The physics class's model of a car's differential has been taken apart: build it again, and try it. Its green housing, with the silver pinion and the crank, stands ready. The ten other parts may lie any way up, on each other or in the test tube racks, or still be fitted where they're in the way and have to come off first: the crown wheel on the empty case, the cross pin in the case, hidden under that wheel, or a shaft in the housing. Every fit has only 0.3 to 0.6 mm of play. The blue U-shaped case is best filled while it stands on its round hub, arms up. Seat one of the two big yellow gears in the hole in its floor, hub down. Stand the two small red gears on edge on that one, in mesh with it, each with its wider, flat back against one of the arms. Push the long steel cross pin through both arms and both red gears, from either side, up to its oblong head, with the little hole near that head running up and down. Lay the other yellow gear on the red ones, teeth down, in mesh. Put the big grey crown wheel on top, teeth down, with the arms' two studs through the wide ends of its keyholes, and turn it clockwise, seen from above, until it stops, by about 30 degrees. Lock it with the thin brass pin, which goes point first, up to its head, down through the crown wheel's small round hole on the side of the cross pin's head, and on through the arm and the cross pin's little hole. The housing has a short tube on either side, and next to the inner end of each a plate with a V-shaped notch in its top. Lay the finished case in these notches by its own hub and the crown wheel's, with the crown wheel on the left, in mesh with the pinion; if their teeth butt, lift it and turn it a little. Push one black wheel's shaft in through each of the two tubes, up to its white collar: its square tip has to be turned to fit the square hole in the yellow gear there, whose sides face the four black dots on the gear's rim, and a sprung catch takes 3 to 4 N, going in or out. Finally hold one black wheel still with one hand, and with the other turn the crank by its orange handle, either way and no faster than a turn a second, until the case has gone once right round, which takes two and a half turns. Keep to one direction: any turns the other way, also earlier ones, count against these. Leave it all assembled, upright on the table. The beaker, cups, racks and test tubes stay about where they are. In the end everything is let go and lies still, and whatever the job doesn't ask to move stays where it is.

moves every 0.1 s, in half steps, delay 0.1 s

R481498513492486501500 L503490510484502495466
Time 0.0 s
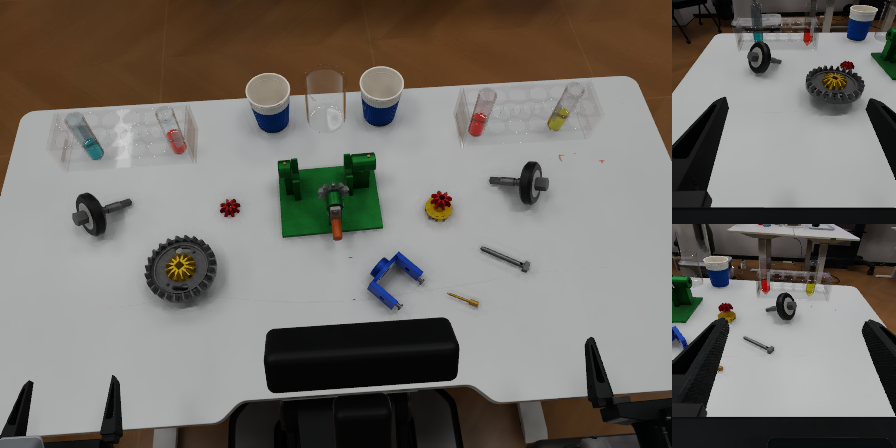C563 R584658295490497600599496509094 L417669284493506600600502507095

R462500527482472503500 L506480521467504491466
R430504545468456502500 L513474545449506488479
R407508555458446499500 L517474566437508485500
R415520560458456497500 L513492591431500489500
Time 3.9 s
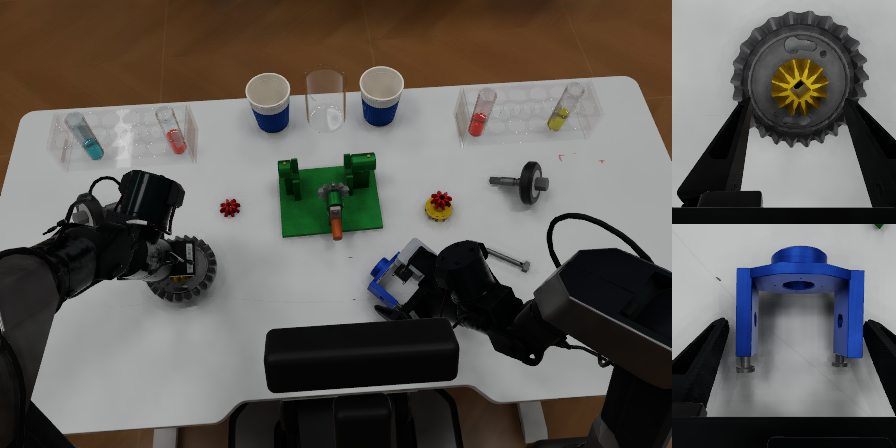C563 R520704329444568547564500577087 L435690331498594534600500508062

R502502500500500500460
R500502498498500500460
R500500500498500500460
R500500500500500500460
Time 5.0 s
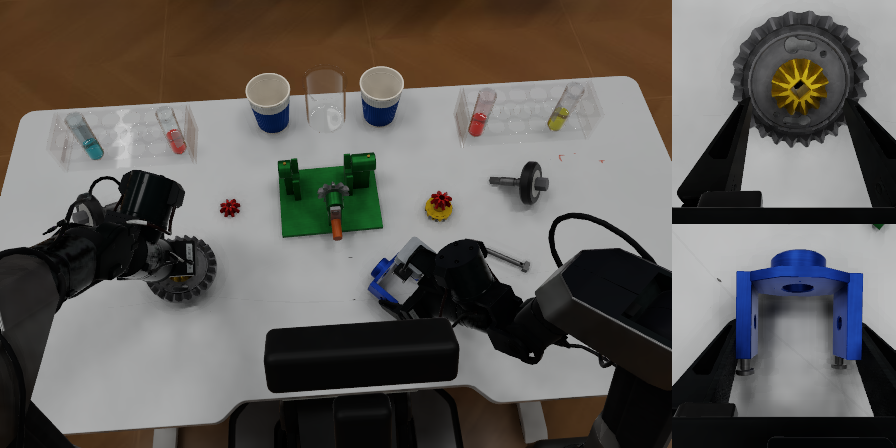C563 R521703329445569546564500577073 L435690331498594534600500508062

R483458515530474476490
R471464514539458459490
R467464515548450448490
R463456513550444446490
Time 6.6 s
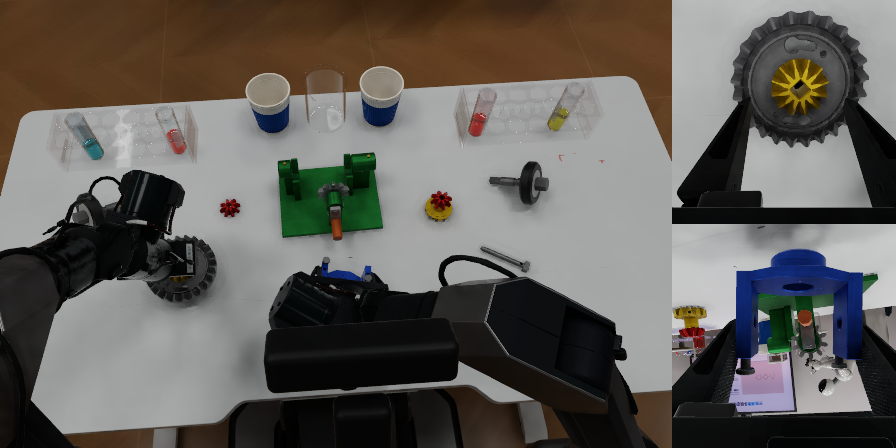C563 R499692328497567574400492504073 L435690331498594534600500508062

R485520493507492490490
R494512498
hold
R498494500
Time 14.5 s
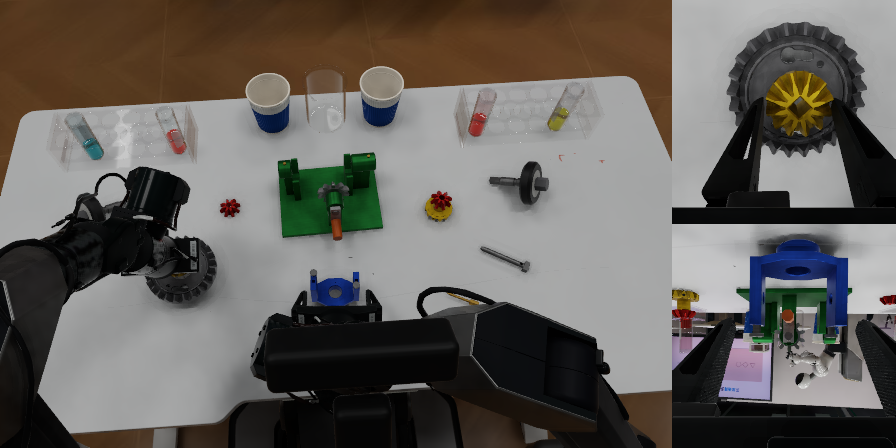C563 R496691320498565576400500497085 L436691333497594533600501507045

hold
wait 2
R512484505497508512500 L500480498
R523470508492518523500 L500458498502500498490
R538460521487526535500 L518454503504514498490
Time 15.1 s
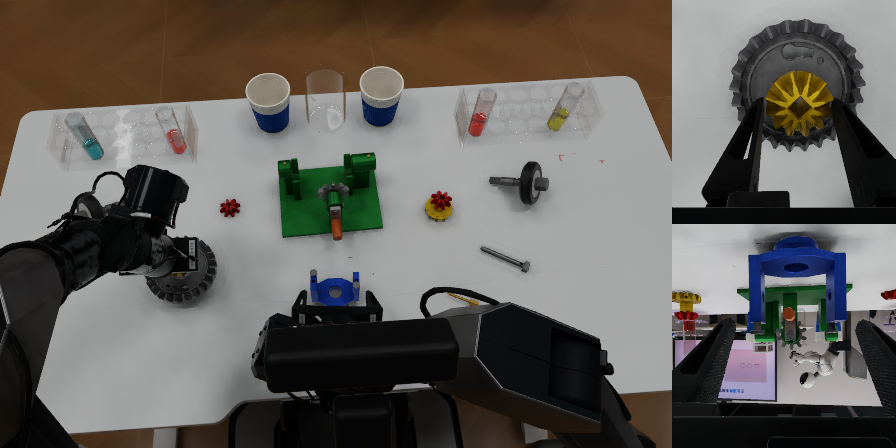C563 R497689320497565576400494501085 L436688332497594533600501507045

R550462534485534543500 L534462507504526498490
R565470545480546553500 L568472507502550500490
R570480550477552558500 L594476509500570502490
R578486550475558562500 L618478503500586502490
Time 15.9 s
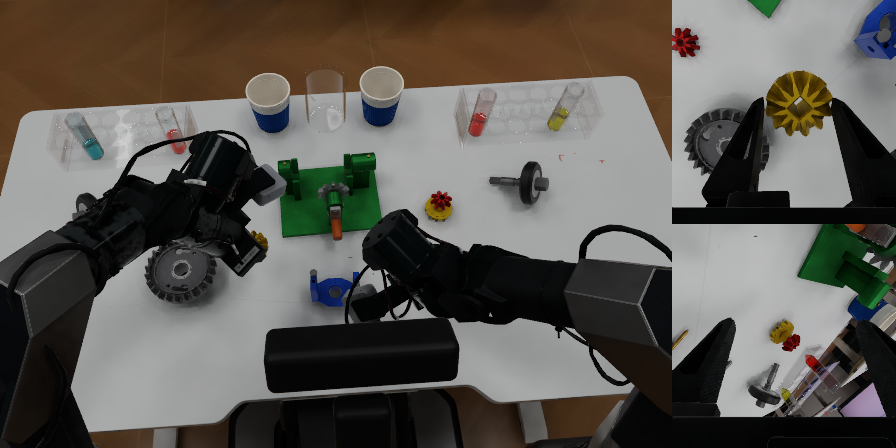C563 R520681332482580557459441569085 L470676332526593525562503422045

R583490522475564566500 L619498465504584496490
R581488514477564566500 L595512469502564498490
R579486510477564566500 L574524478500546498490
R576482502477560566500 L545542491496526502490
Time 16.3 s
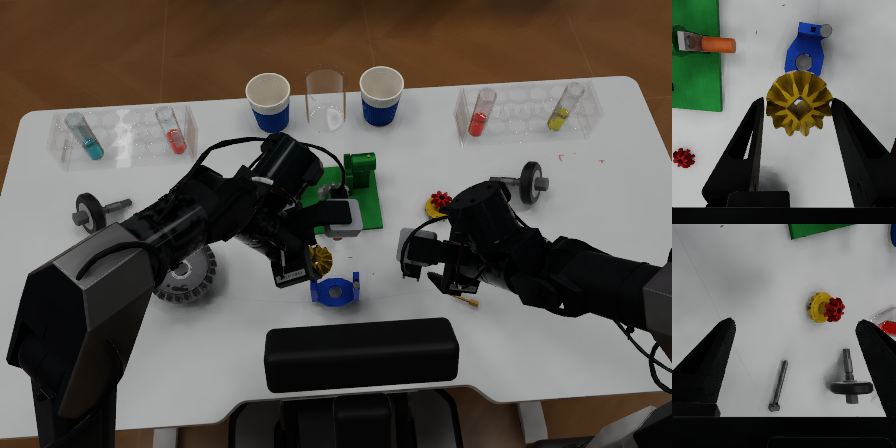C563 R534679336467578554524452584085 L491676326537592510513506401045

R574480498477558566500 L526554502492510505490
R565482495481550559500 L514574505492504505490
R557484492486540549500 L510586505494502506490
R539490493489528533500 L502574498494500506490
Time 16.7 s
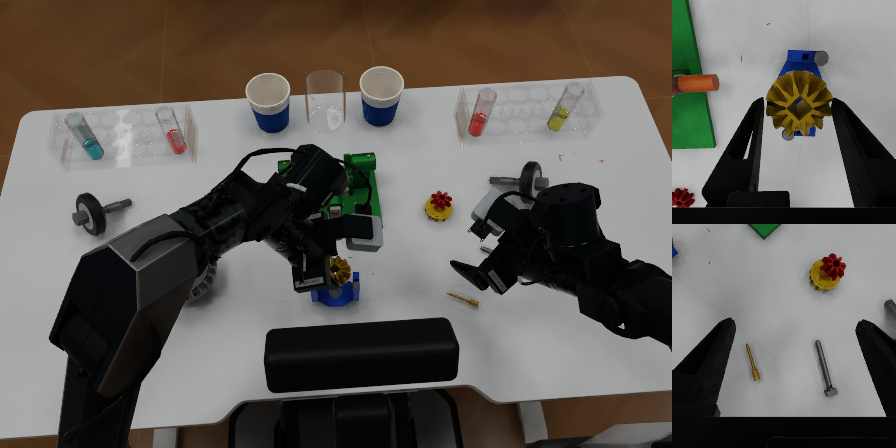C563 R546675335453568556568487572085 L496686326536593504505503400045

R529492494494520522500 L500554496
R514496497497510510500 L500526496
R508500499 L500510498
R504500502 L500504498
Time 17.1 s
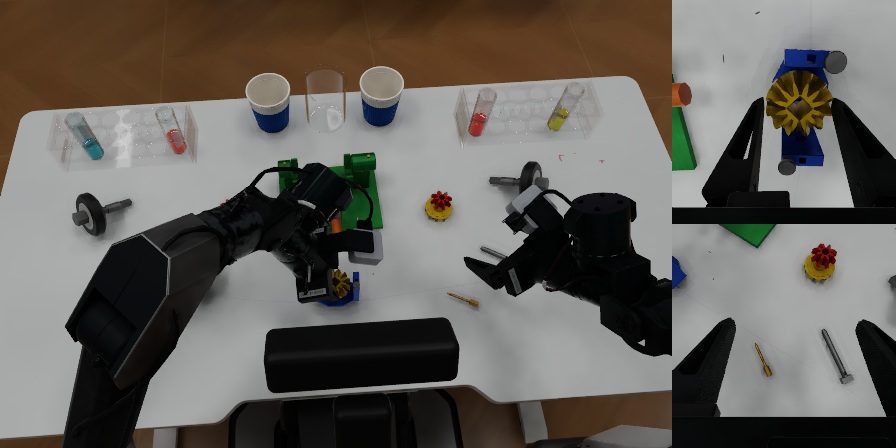C563 R550673334451564559577500564085 L496695326534594502505500400045

hold
hold
hold
hold
hold
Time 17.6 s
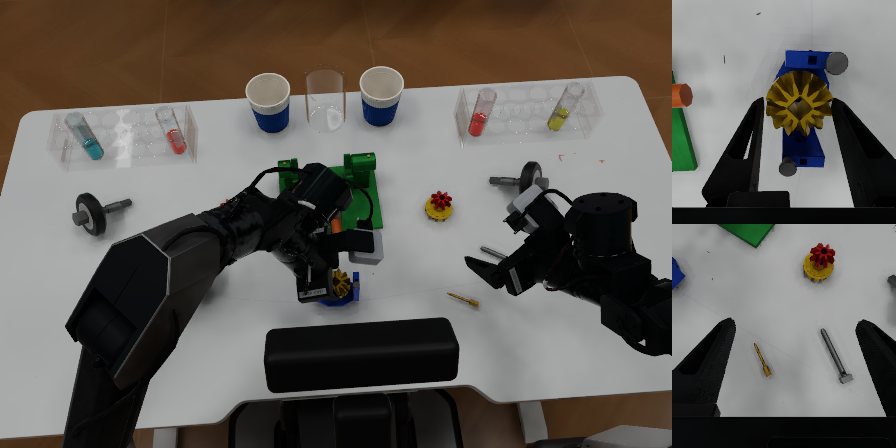C563 R550673334451564559577500564085 L496696326534594502505500400045

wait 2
L500500498500502500490
L498498494502504500490
L498498494
L500498496
hold
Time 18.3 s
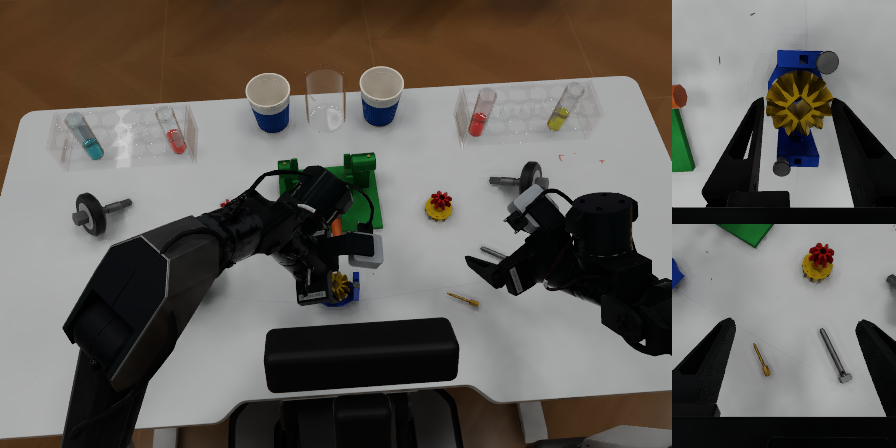C563 R551673334451564559577500564085 L496696325534594502503500400045

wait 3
L498500502500502502490
L496500502500504504490
L498504502
L500508502
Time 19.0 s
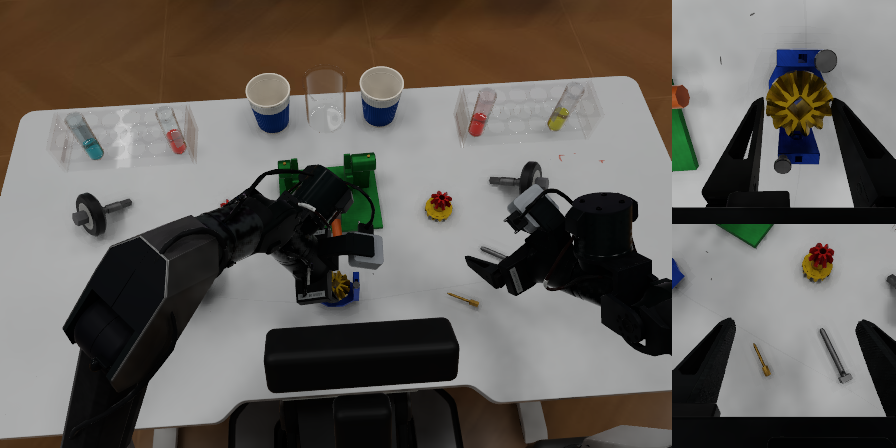C563 R551673334451564559577500564085 L496695325534594502502501400045

L498512502
L498510500
L498512500
L498514502
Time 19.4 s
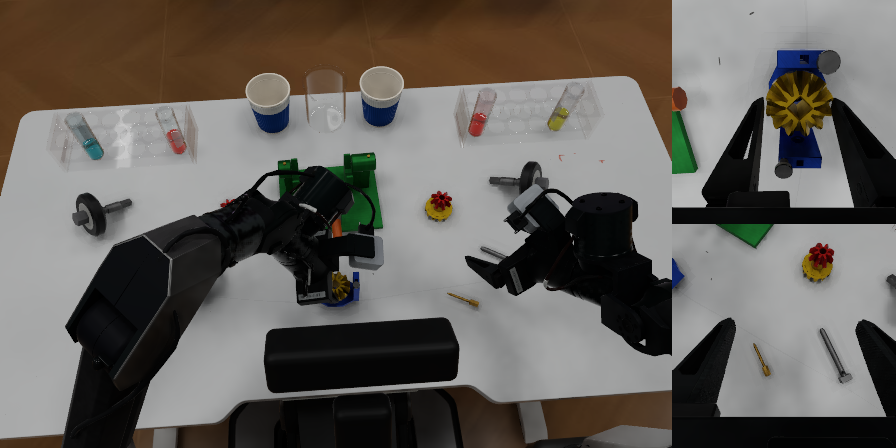C563 R551673334451564559577500564085 L496696325533594502501501400045

L498516502
L498518502
L498514500
L498512500
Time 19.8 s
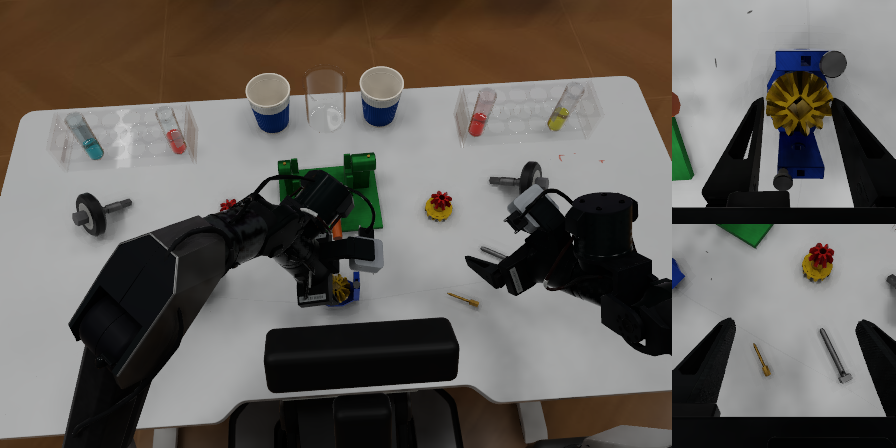C563 R551673334451564559577500564085 L496699325533594501501501400045

L498510500
L498508500
L496506502
L498504500
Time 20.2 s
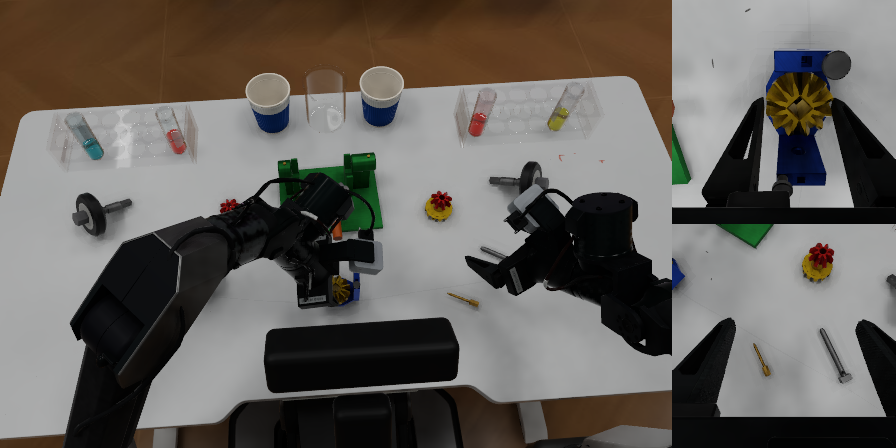C563 R551673334451564559577500564085 L496700325533594502501501400045

L498504500
L498504500
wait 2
L498502500500500500514
L498500502500500500508
L498500500500500500506
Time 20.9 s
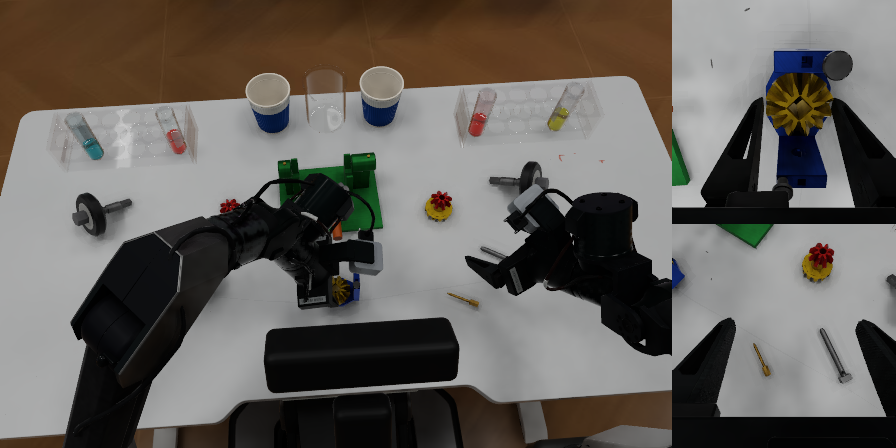C563 R551673334451564559577500564085 L496700325533594501501501400049

hold
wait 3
L494482500
L488464499
L496438506503498490500
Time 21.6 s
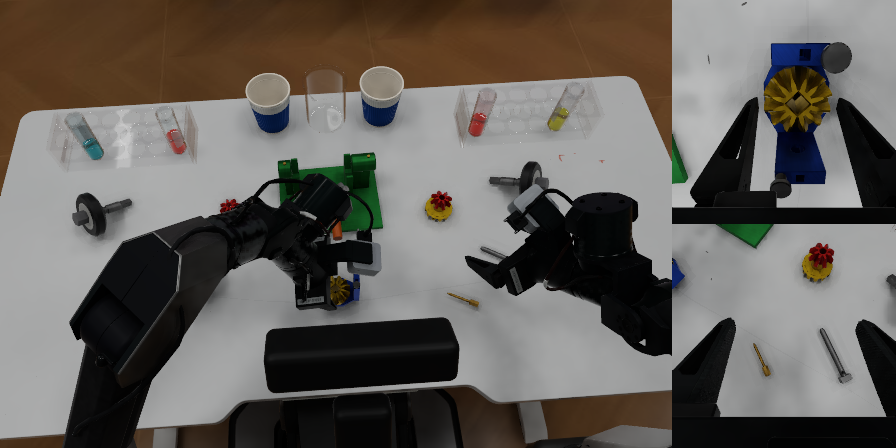C563 R551673334451564559577500564085 L495700325532595501501500400053

L509422509505498482500
L515396507508500473500
L518374505509500467500
L514362503513498463500
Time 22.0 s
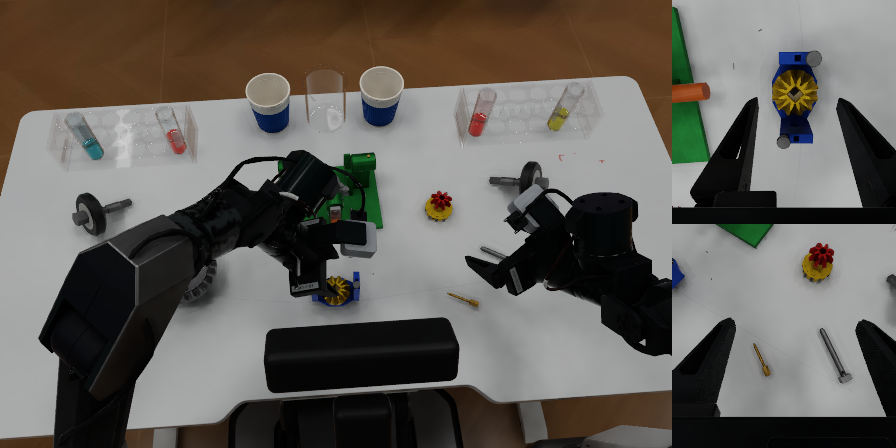C563 R551673334451564559577500564085 L496683325545589503501503400053

L510364499513500463500
L500390504512496469500
L489414513510490475500
L480448527507484483500
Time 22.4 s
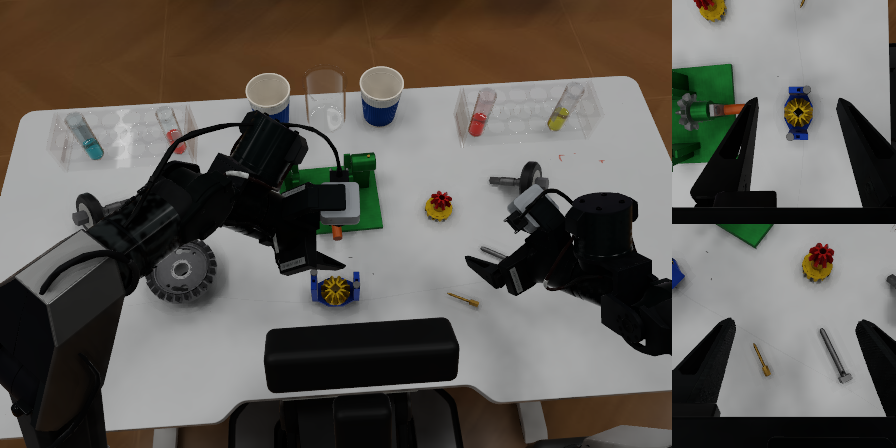C563 R551673334451564559577500564085 L498659326564576510504510401053

L473472540505478486500
L459508559503468490500
L448530572501460492500
L432560579498452496500
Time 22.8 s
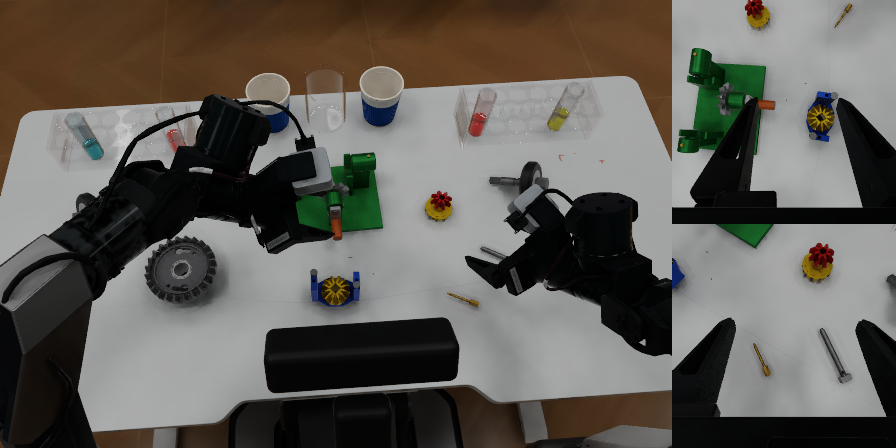C563 R551673334451564559577500564085 L492656335568569525523512403053

L422580580498448500500
L410594569494448502500
L407594559494448500500
L398598546494446500500
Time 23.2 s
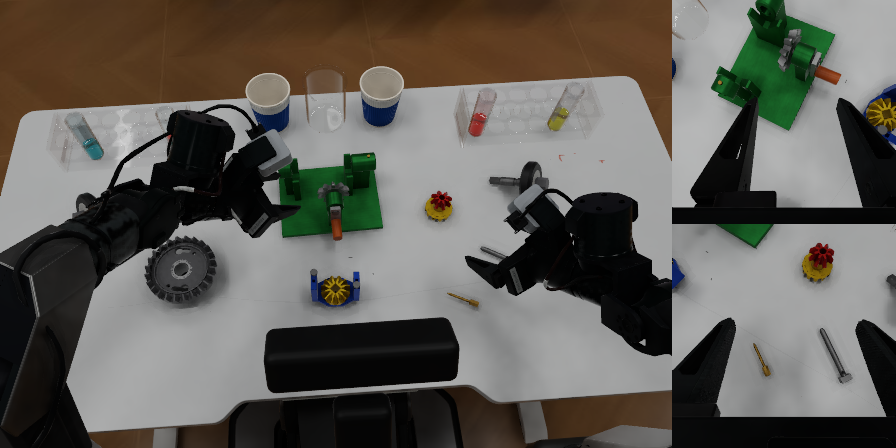C563 R551673334451564559577500564085 L477670351556568547557510418053

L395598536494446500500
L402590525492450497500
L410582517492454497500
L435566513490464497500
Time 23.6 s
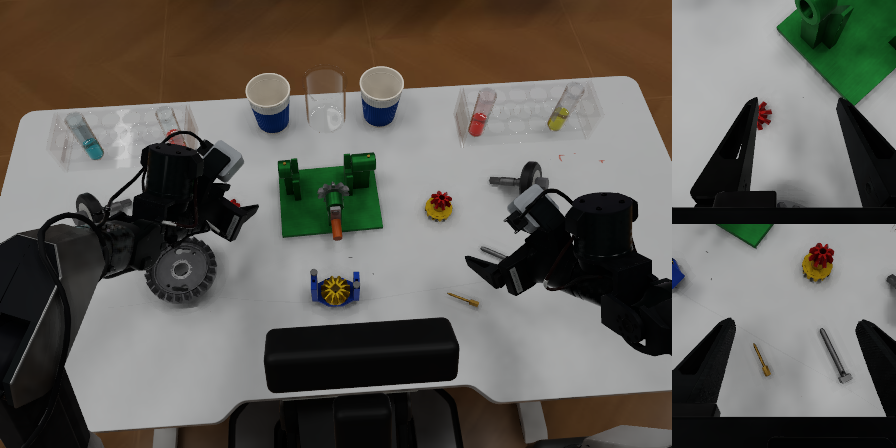C563 R551673334451564559577500564085 L457688358537569562583506444053

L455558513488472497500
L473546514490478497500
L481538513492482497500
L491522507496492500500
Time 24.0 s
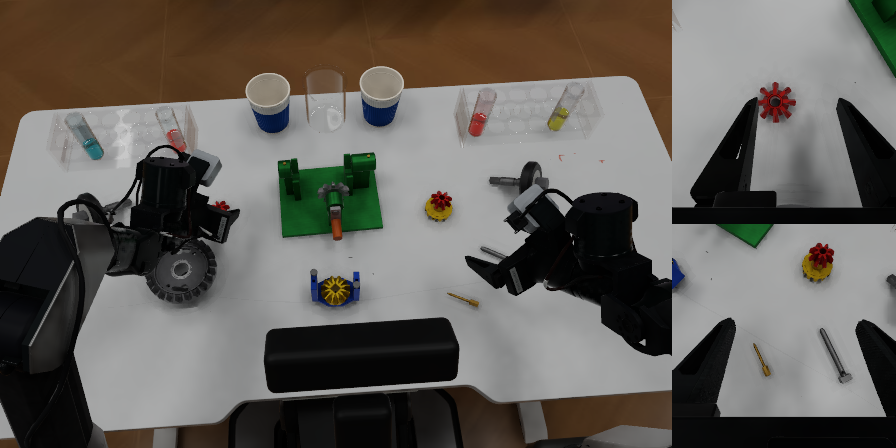C563 R551673334451564559577500564085 L449698361526573564592501461053

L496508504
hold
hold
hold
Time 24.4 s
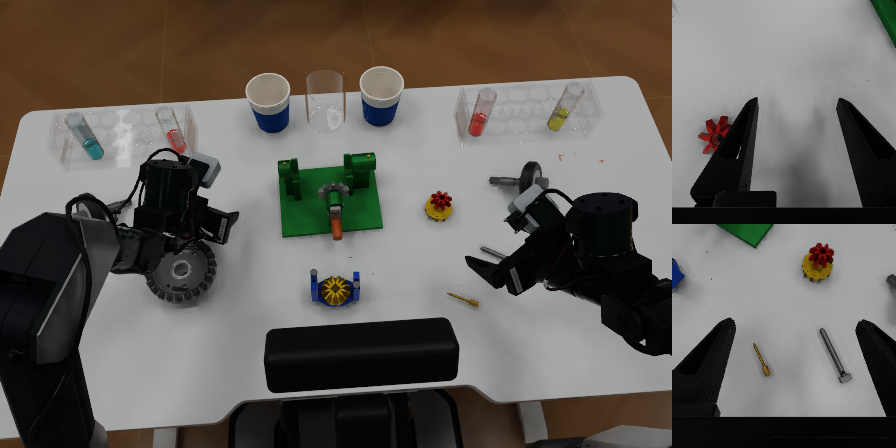C563 R551673334451564559577500564085 L448700361525574563593500463053

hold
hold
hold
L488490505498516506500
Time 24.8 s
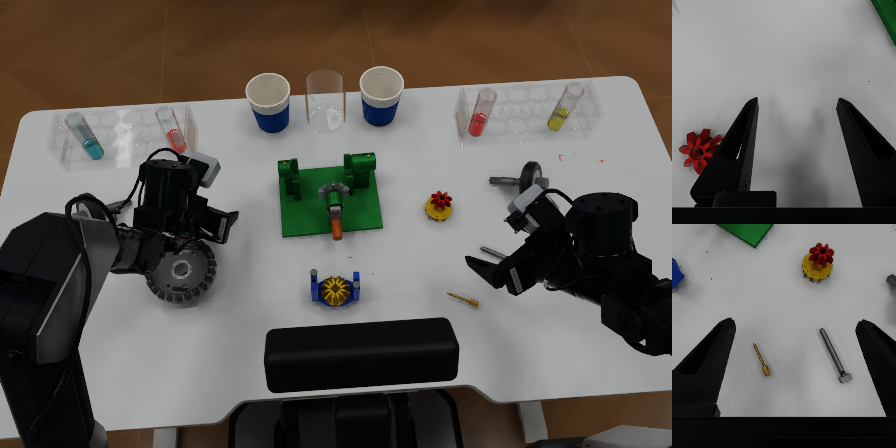C563 R551673334451564559577500564085 L448700361525574563593500463053

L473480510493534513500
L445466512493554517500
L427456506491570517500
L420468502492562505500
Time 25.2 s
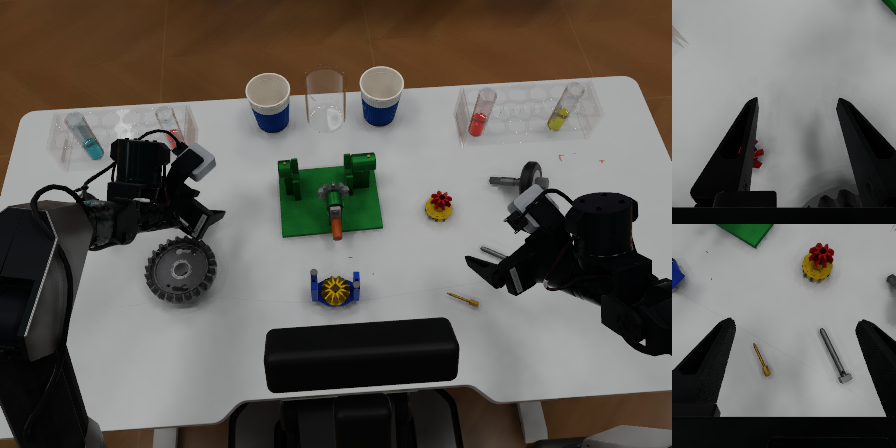C563 R551673334451564559577500564085 L442696361535579549574508433053

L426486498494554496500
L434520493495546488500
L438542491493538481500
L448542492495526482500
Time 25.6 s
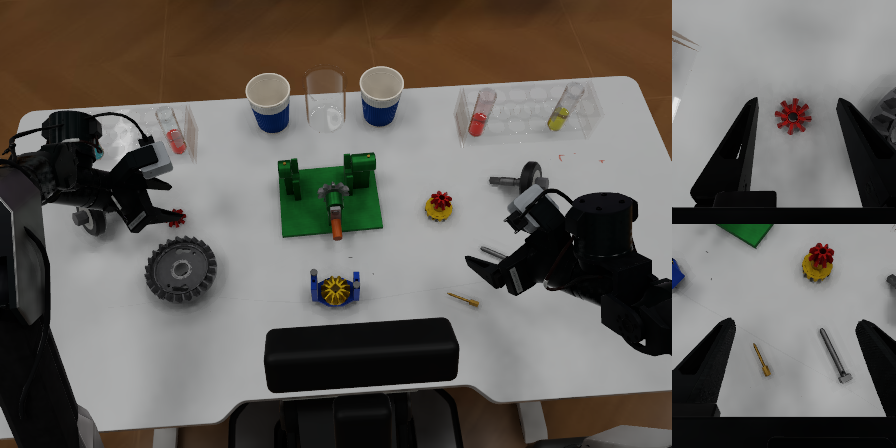C563 R551673334451564559577500564085 L429695360555579529540505409053

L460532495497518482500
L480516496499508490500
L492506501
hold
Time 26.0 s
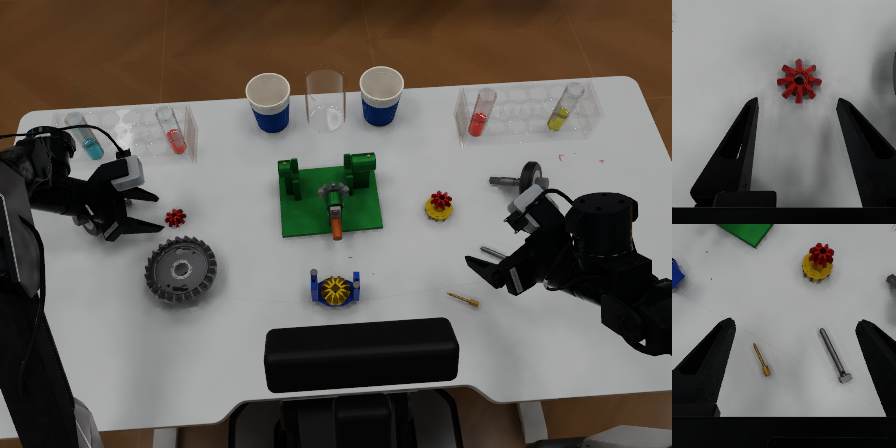C563 R551673334451564559577500564085 L422701359564574521530500405053

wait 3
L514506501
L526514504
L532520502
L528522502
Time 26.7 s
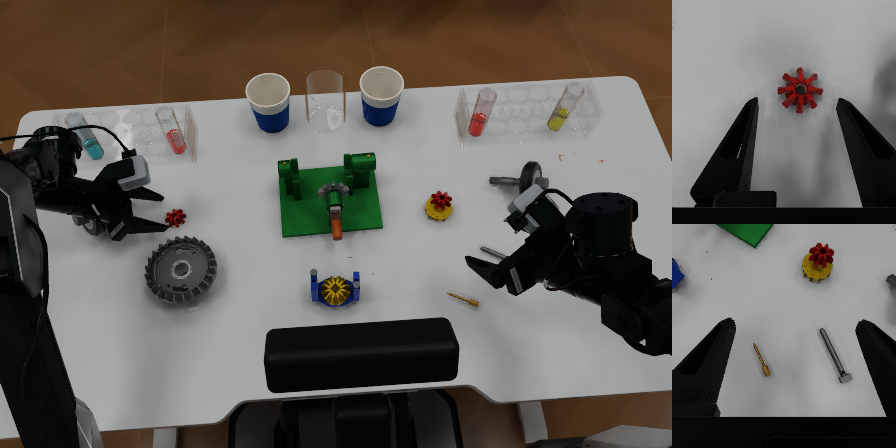C563 R551673334451564559577500564085 L425702359564574521531500405053

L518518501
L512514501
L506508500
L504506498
